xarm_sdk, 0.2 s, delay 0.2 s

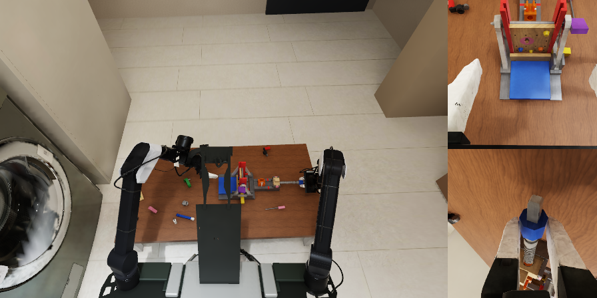R 394 -393 328, 40 27 -88, -91 -1 -41, 23. L 398 30 495, 0 -89 -46, -100 0 0, 100. Camera -175 -26 1455, 57 1 -82, 0 -100 -2
right.set_servo_cartesian([394.4, -393.0, 327.6, -154.7, 14.2, -82.7])
right.set_gripper_position(196)
left.set_servo_cartesian([397.7, 29.6, 494.6, -179.7, -62.3, -90.1])
left.set_gripper_position(845)

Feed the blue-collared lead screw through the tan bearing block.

right.set_servo_cartesian([393.7, -377.4, 327.5, -154.8, 14.2, -82.6])
right.set_gripper_position(0)
left.set_servo_cartesian([397.5, 29.4, 494.4, -179.8, -62.3, -90.0])
left.set_gripper_position(850)
